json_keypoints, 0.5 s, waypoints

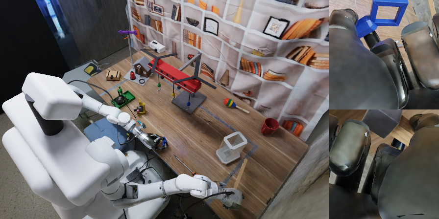R 391 -594 73, 19 2 -98, -26 97 -3, 14, tips -39 -150 239, -39 -172 240, -18 -139 143, 9 -133 147, 29 -139 138. L 375 -122 39, 86 -44 -27, -45 -89 0, 13, tips -11 163 229, -13 184 229, 1 151 133, 23 148 131, 42 154 122. Camera -56 -562 1185, 42 43 -80, 72 -70 0
{"right": {"points": [368.8, -596.0, 190.7, 395.4, -609.9, 73.3, 386.9, -577.4, 72.3], "thumb": [-38.9, -149.7, 239.2], "index": [-39.2, -171.7, 239.7], "middle": [-17.8, -138.6, 143.2], "ring": [9.4, -133.3, 147.4], "little": [29.1, -138.6, 138.4]}, "left": {"points": [271.8, -69.7, 70.6, 367.5, -136.7, 38.6, 382.5, -107.2, 38.6], "thumb": [-10.6, 162.7, 229.1], "index": [-12.7, 184.1, 229.1], "middle": [1.2, 150.7, 133.0], "ring": [22.8, 147.7, 131.4], "little": [41.7, 153.8, 122.1]}}

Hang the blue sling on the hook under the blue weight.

{"right": {"points": [310.7, -581.5, 200.1, 346.4, -589.6, 85.4, 334.9, -573.5, 82.4], "ring": [9.4, -133.4, 147.3]}, "left": {"points": [267.2, -47.0, 71.9, 347.5, -131.1, 40.7, 360.7, -116.1, 40.7], "thumb": [-10.6, 162.6, 229.1], "index": [-12.7, 184.0, 229.0]}}
